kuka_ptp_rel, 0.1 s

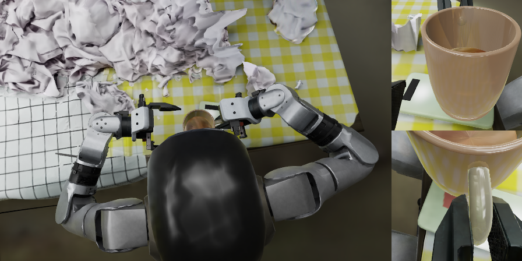R joints -19 -65 18 -36 31 35 58, 178 -71 114, -3 74 -67, 100 2 -2, 10. L joints -16 48 -14 -20 -32 14 -72, 185 29 142, -11 -96 -26, -99 12 1, 82. Camera 47 11 755, 19 -4 -98, -18 -98 0

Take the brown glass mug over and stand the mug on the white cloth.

R: PTP_REL {A1 -0.06, A2 0.02, A3 0.00, A4 0.00, A5 0.16, A6 0.05, A7 0.00}
R: GRIP(0.0)
L: PTP_REL {A1 -0.02, A2 -0.12, A3 -0.18, A4 -0.13, A5 0.18, A6 0.07, A7 0.23}
